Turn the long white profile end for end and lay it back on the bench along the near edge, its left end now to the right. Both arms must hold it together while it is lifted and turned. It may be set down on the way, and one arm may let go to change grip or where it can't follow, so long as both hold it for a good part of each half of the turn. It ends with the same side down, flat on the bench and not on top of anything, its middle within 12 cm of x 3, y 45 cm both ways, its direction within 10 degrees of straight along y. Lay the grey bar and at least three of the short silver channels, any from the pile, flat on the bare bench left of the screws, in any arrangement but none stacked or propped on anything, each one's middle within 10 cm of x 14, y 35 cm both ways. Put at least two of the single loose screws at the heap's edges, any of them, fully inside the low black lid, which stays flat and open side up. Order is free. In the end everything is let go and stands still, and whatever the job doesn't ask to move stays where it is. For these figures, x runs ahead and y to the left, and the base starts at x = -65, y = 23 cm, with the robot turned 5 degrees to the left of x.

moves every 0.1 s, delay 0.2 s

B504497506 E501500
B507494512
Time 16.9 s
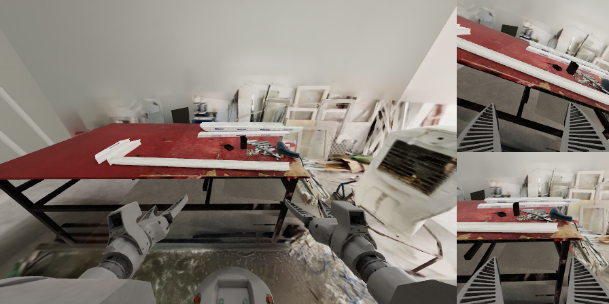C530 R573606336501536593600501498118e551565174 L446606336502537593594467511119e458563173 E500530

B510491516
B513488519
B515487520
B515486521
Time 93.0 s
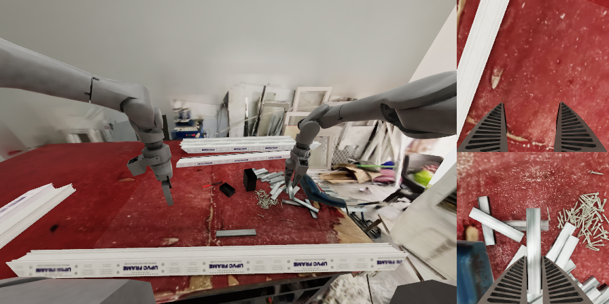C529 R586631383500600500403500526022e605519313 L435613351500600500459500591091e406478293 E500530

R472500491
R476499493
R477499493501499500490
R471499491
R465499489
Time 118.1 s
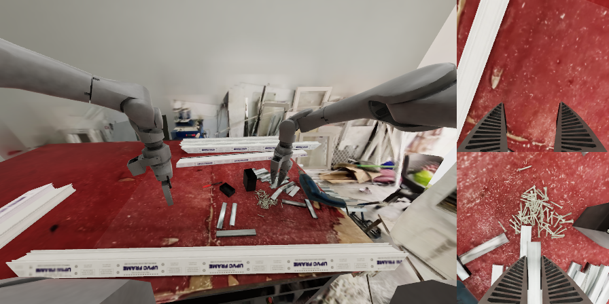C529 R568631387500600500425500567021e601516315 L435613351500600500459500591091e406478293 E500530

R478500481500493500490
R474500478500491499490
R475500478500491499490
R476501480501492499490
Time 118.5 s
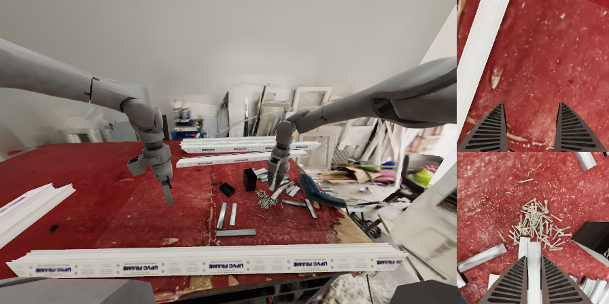C529 R561631382499600499421500562021e601514315 L435613351500600500459500591091e406478293 E500530

R477501480501492499490
R475501479501491499490
R475501479500491500490
R474501479500491500490e497498501
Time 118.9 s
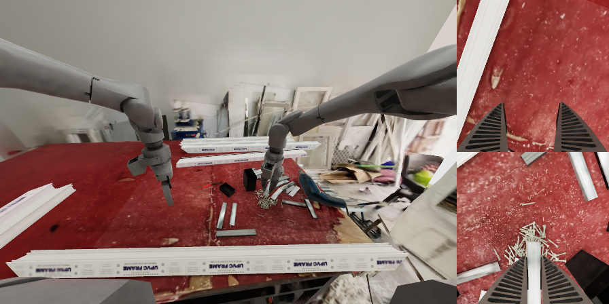C529 R551631373500600499415500552021e600510315 L435613351500600500459500591091e406478293 E500530

R473501479501491500490
R475503477501491499490
R474502478501491499490
R472501479501491500490
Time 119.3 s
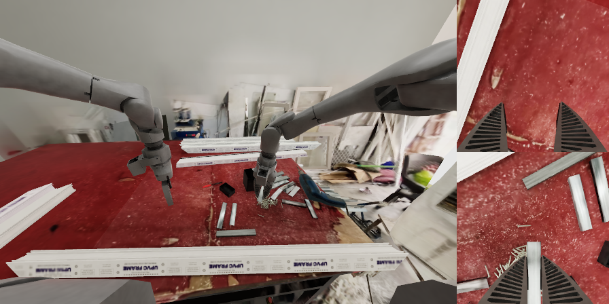C529 R540632364500600499409500541021e598508315 L435613351500600500459500591091e406478293 E500530

R473501479501491500490
R473504479501491500490
R472506479501491500490e488505506
R475507480500491500490e488508507
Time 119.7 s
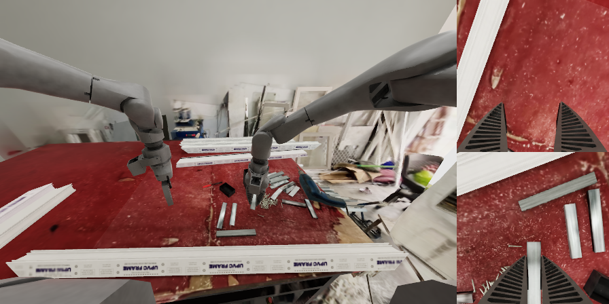C529 R530632355500600499405500530021e594506317 L435613351500600500459500591091e406478293 E500530

R482520481499493499490
R485530485500495499490
R490522490500497500490
R496518495
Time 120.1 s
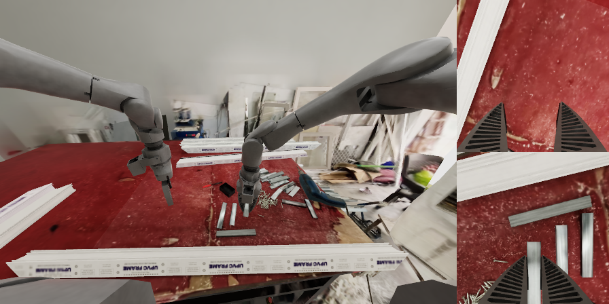C529 R520637348500600500402500520021e589509320 L435613351500600500459500591091e406478293 E500530

R499519499
R501516500
R501509501
R501504502501500500515
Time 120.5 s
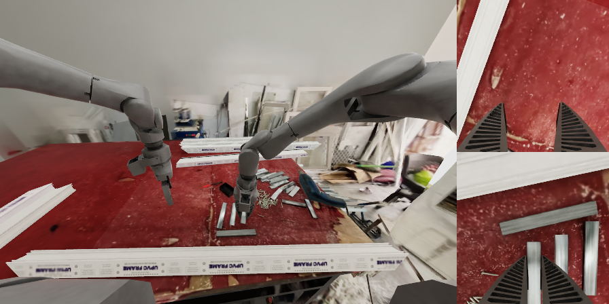C529 R518644345500600499402500518021e587513321 L435613351500600500459500591091e406478293 E500530

R501503502501500500515
R501502501501500499514
R501502501
R502502500e502505500
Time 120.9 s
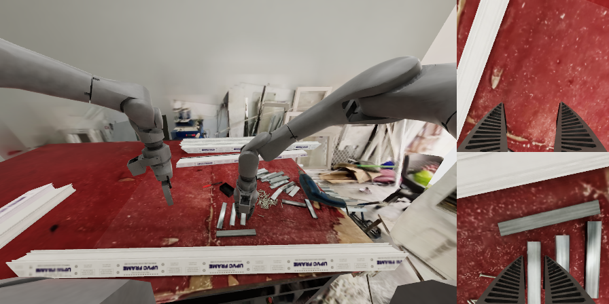C529 R518645346500600500402500518032e586514322 L435613351500600500459500591091e406478293 E500530

R502501500e503505499
R501502500
R502487501500497500500
R503471501500494500500
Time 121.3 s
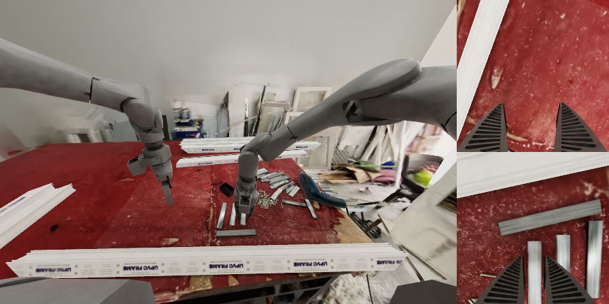C529 R518645346500600500402500518033e587514321 L435613351500600500459500591091e406478293 E500530

R507470503500488501500
R511479504501483500500
R513488504501480500496
R513493505500480500500
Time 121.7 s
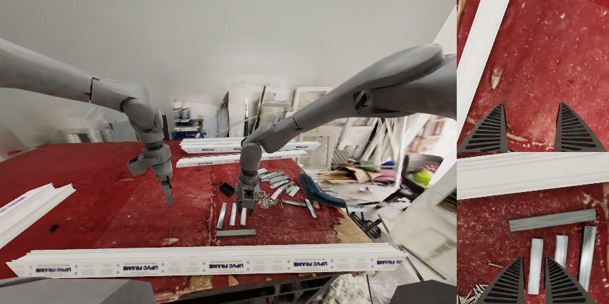C529 R520636345500600499400500506033e589510320 L435613351500600500459500591091e406478293 E500530

R514497504500481500495
R514499503500481500500e508506498
R514501503500480500500e508508498
R513504501500480500500
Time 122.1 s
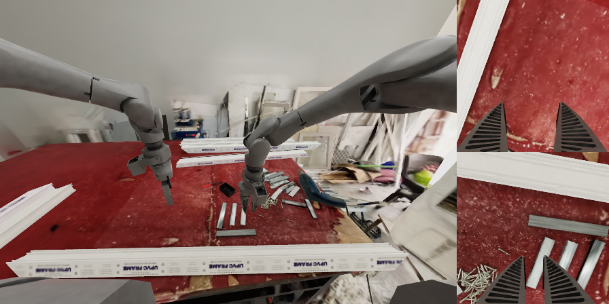C529 R525634347500600500402500478029e591508319 L435613351500600500459500591091e406478293 E500530

R513505500499480500495
R512504500499481500495
R513504501499481500495
R513505500499480500500
